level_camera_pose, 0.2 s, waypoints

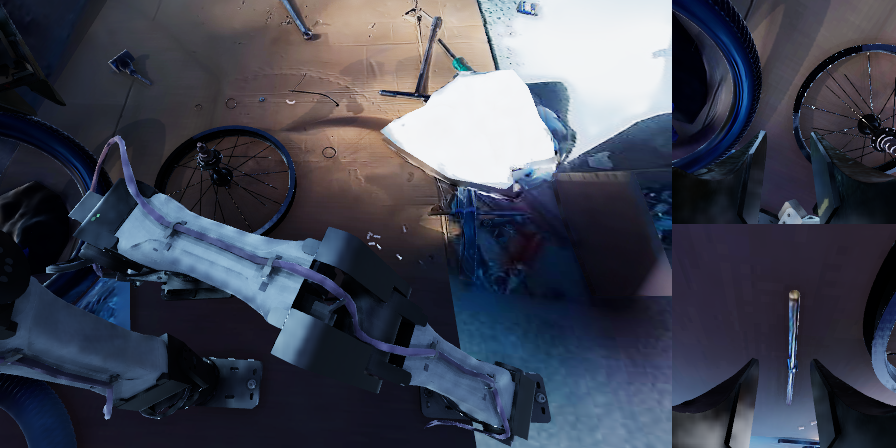R -184 515 116, -3 100 -2, -4 2 100, 42. L -417 306 318, -23 87 44, 89 1 46, 35. Camera 559, -1 92 39, 100 1 0
R454629279497600498496502600042 L396576330477587544589501546035

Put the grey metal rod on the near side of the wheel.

R457611280476597498495500600049 L396576330477587544589501546036
